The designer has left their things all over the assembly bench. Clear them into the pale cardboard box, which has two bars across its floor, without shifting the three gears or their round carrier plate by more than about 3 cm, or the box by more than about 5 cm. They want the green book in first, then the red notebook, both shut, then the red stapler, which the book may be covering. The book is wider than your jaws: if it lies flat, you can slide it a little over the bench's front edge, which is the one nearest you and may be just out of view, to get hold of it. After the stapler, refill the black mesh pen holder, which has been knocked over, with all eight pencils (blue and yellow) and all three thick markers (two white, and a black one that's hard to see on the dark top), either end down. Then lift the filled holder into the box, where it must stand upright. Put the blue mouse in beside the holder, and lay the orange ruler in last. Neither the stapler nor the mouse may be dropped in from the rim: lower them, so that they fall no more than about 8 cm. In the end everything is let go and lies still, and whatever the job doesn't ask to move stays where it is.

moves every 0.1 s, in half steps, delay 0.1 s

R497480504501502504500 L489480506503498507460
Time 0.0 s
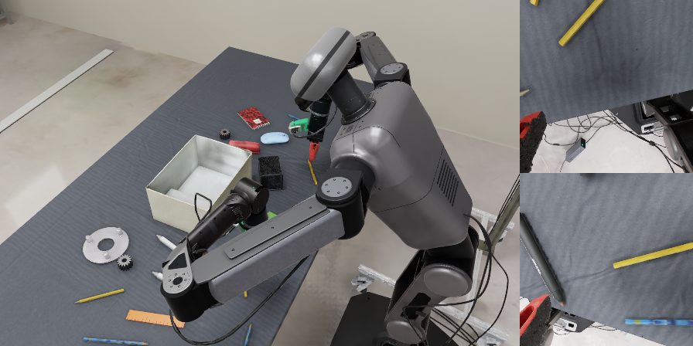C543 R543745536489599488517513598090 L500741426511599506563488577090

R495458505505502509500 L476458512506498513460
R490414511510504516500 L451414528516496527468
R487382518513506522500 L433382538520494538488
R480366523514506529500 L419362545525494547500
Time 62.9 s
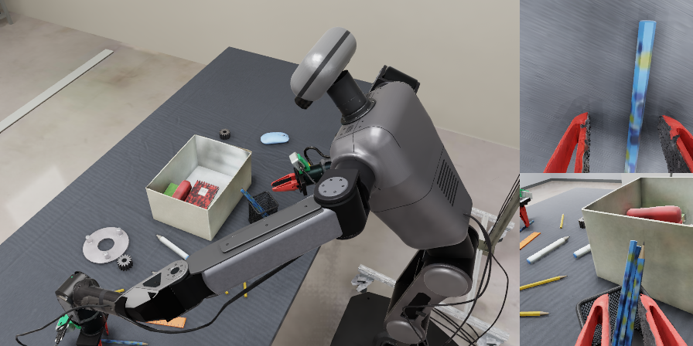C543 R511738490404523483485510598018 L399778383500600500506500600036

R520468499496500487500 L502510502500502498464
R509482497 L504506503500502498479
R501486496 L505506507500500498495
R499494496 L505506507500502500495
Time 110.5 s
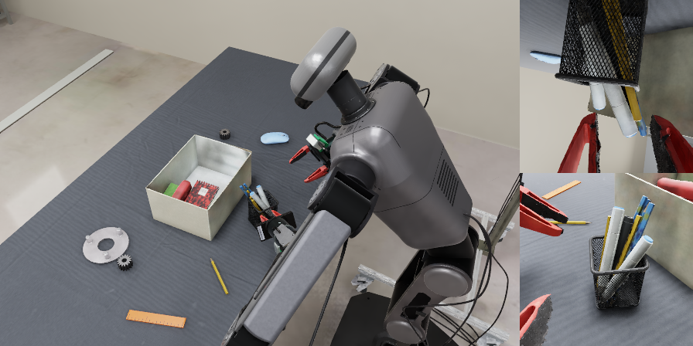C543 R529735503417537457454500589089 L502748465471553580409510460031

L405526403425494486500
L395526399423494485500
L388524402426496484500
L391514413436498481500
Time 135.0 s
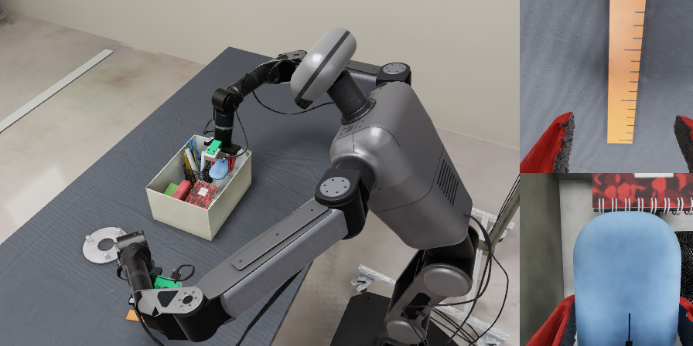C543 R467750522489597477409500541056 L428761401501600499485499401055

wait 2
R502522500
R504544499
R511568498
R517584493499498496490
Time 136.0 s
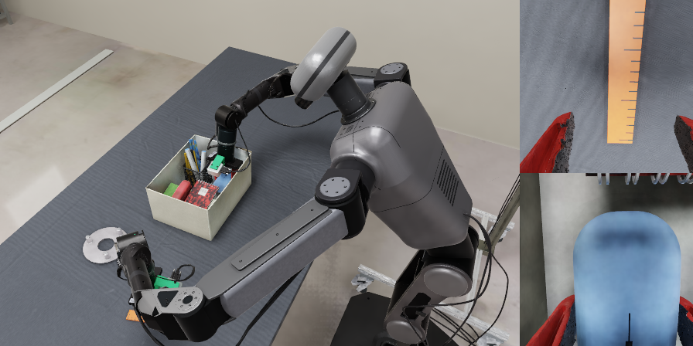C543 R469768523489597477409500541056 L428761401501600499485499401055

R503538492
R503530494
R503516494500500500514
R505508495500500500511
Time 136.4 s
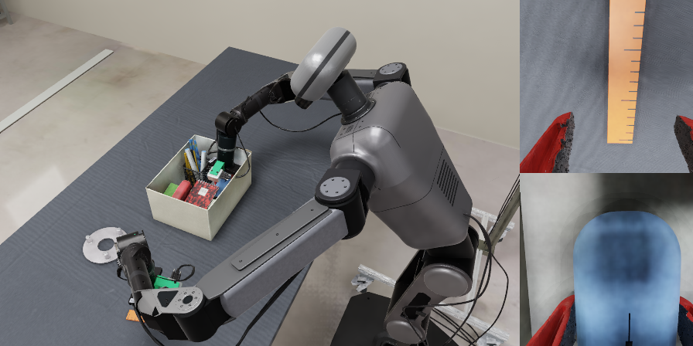C543 R468773523489597477409499541056 L428761401501600499485499401055

R505504495500500500509
R503504494
R505504495
R505504495
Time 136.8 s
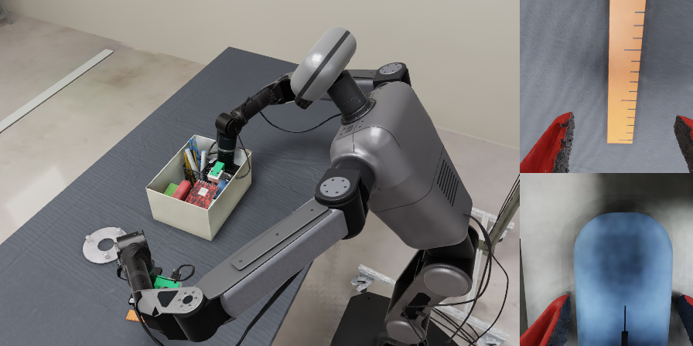C543 R468774523489597478409499541066 L428761401501600499485499401055

R503502496
R503502496
R503502496
hold
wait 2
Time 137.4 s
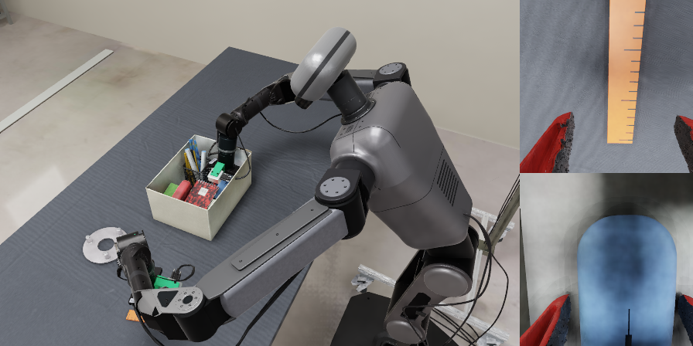C543 R468774522489597477409499541066 L428761401501600499485499401055

hold
R500480500 L504528499
R500458500 L507554495
R497426504 L513584492500500498500
R490400511 L513598494
R494384513500502502500 L515578496
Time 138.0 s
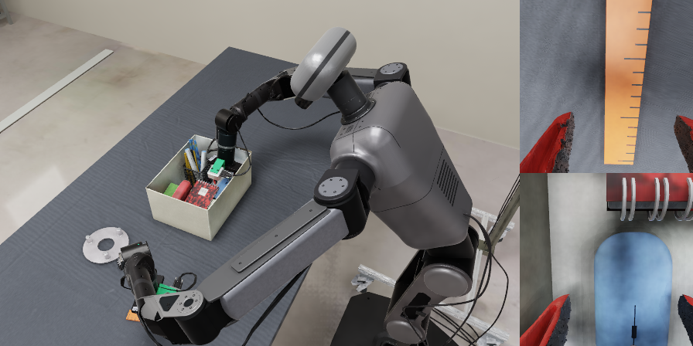C543 R469765519490597476409500540066 L428771400499600501486500401055

R498378514497504504500 L512552500
R505372517495506505500 L506524501500500498460
R511366522493508505500 L502510500500500500460
R527388543491510507500 L502506500500500498460
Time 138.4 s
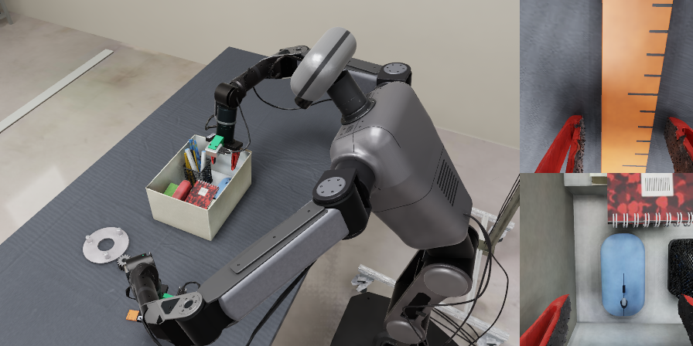C543 R470742520488595473410500543066 L430779400500600500486500401035

R540414561488514510500 L502506500500500498474
R566446592484518510500 L502506498498500500474
R583466613482520509500 L502506498498500500474
R580478617484520510500 L502506500
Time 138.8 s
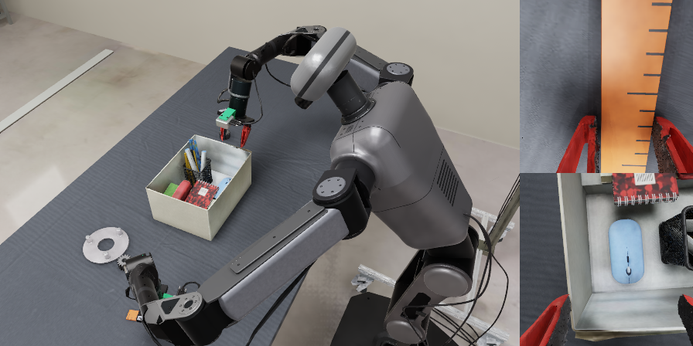C543 R479726530480592465413499549066 L430779400500600501486501401027

R574482605487520508500 L502506500
R551486573491514507500 L502506500
R534490550493510505500 L502506500
R514492523495504503500 L502506500
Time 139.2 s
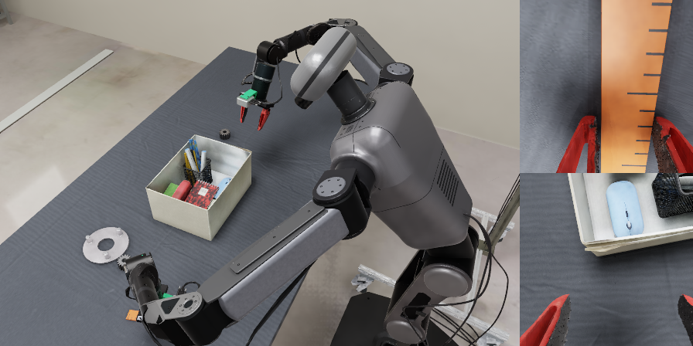C543 R492724547472587461419500558066 L430779400500600500486500401027

R506496511 L502506498
R499496504 L502506498
L502506500
L502504500
L502506498
L502506500
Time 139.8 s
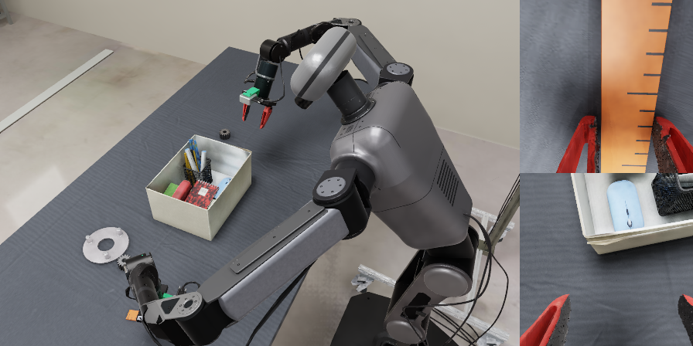C543 R493724548471587459419500558066 L430779400500600500486500401027

L502506500
L502506498
L502506500
L502504500
L502484500
L502462500
L506434525500490498490
L504414549502480498490
L508406586505474497490
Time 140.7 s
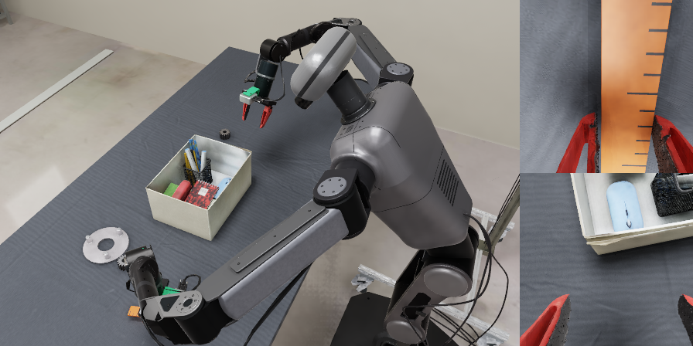C543 R493723549471587459419500558066 L432772403503600500491500400027

L512406611505466495490
L517406632505466495490
L518408637505468495490
L521414641505468495490
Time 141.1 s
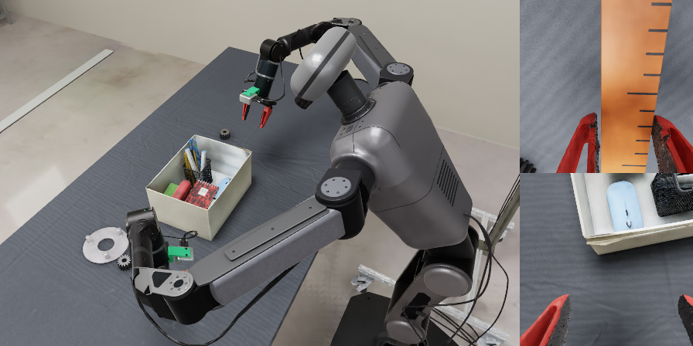C543 R493723549471587459419500558066 L436756421508600502520501402027

L523420642505468497490
L526430646504468499490
L530436647504466501490
L534444650502468500490
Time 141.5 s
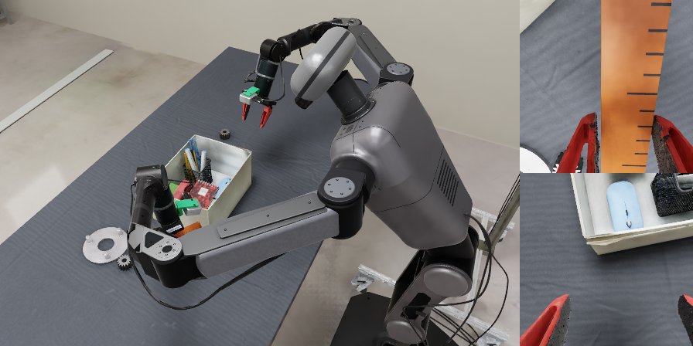C543 R493723549471587459419500558066 L441743447510599507548502412028

L534450650502468500490
L536460652502464498490
L539468655504464499490
L540490651507460495490
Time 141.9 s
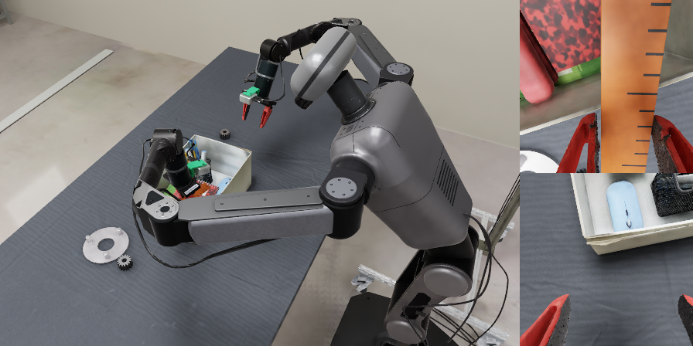C543 R493723549471587459419500558066 L446736474509599510572501431027

L543508645510458491490
L535532609509466493490
L528550576507478493490
L514572527503488494490
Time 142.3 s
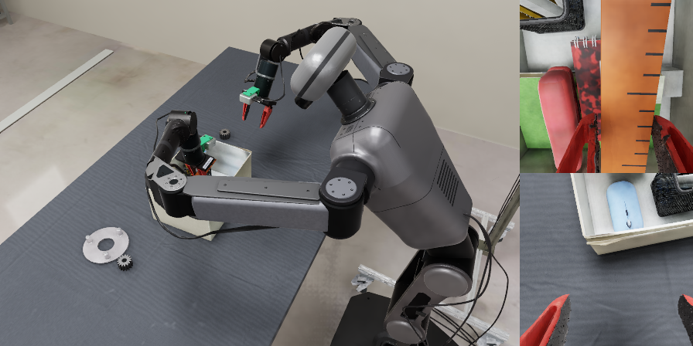C543 R493723549471587459419500558066 L452739498509598519589501454027

L499586496500494498490
L497582481
L494568477
L493544483
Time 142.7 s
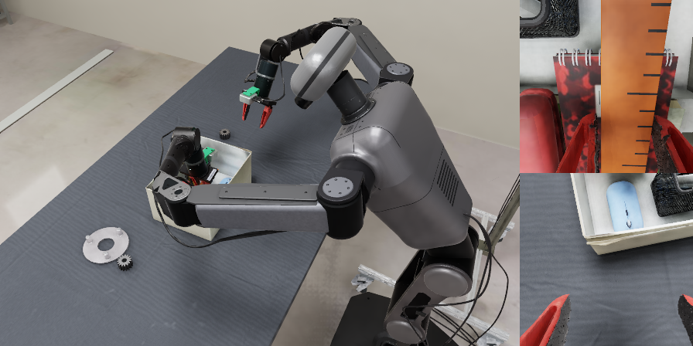C543 R493723549471587459419500558066 L453753499509597520590500457028

L492528487
L495512493500500500514
L494502497500500500513
L494498497500498500510
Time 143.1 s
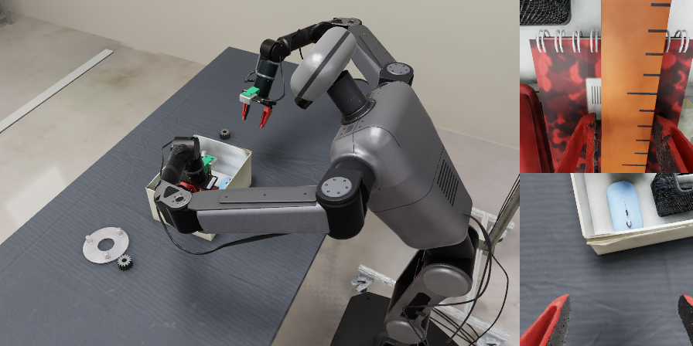C543 R493723549471587459419500558066 L453759497510597520590500457033

L496498499
L496498499
L496498499
L496498499
L496498499
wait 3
L500476500
L500452500
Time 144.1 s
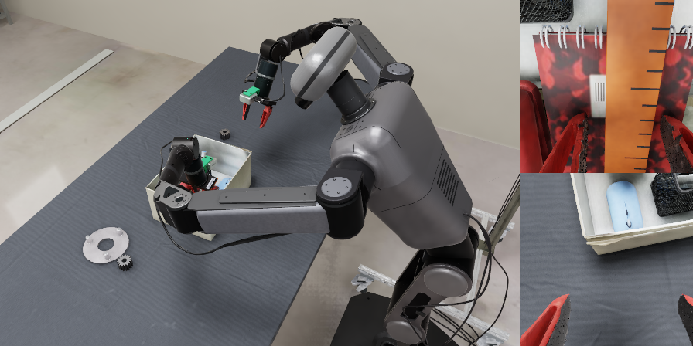C543 R493723549471587459419500558066 L452758497510597520591499458039

L493400493504500499500
L490364484511500498500
L470350461523496496500
L458354438534492491500
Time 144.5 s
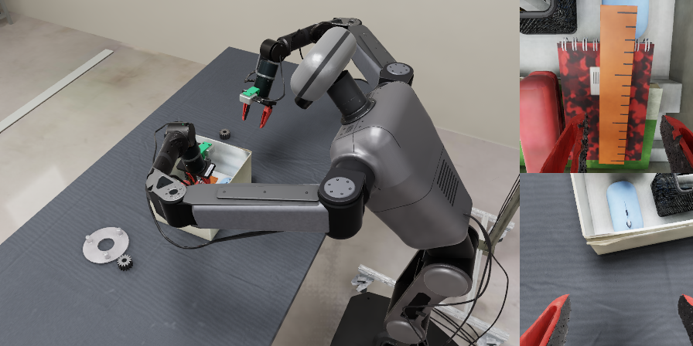C543 R493723549471587459419500558066 L453744496513596523591498458039

L450374423536490488500
L449388418536488488500
L461422439526490492500
L475450455517494495500
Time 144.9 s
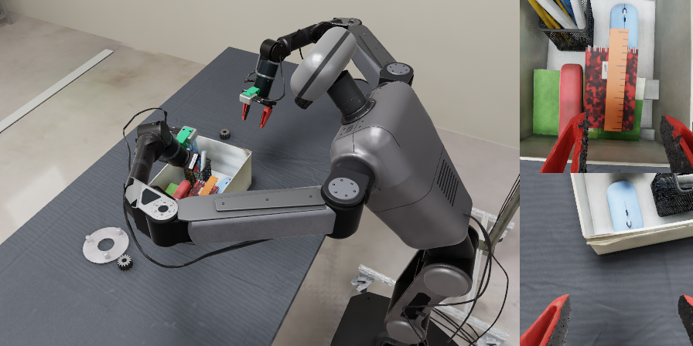C543 R493723549471587459419500558066 L446717484521585548593499462039

L491476480509498497500
L499492492
L504498499
L506498503
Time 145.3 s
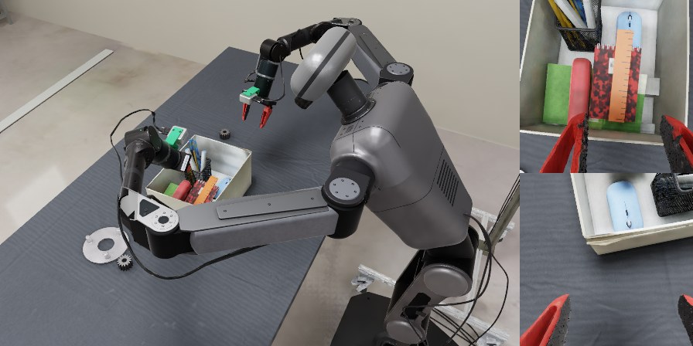C543 R493723549471587459419500558066 L443713480521582554593500464039

L506498503
L506498503
hold
hold
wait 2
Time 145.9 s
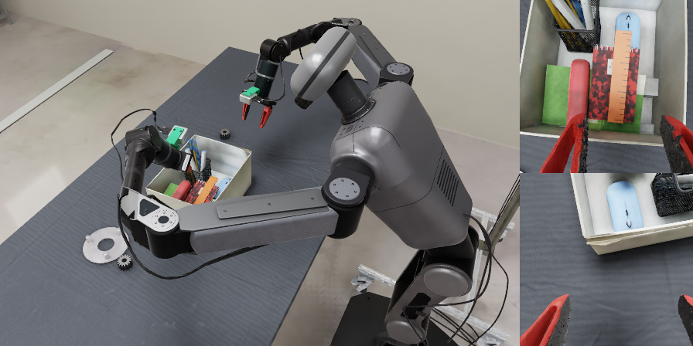C543 R493723549471587459419500558066 L444712480521582554593500464039

hold
hold
hold
hold
